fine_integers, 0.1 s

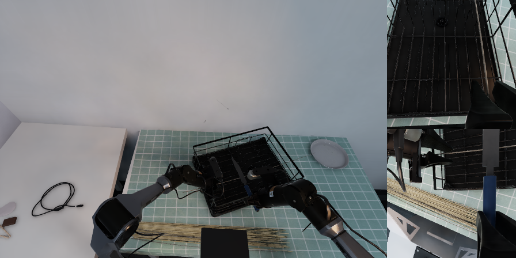R 215 -143 226, 23 30 -93, 30 -93 -23, 15. L 305 -26 130, 19 -63 -75, -95 -32 3, 21. Camera -50 53 925, 63 4 -77, 6 -100 0
21545,-14261,22565,-28138,-3989,-3998,1480,30516,-2564,13033,21192,-14968,7740,2110

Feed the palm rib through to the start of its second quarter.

21538,-14265,22551,-28141,-3972,-3990,0,30715,-2796,13509,21122,-15045,8010,1900
